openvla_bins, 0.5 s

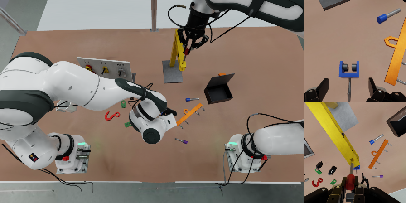R 161 -234 641, -10 57 82, 89 42 -18, 18. L 72 96 885, 23 -11 97, 90 41 -16, 75. Camera 935, -1 -36 -93

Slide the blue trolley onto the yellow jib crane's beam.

128 128 128 128 128 128 1 133 123 150 130 130 127 218
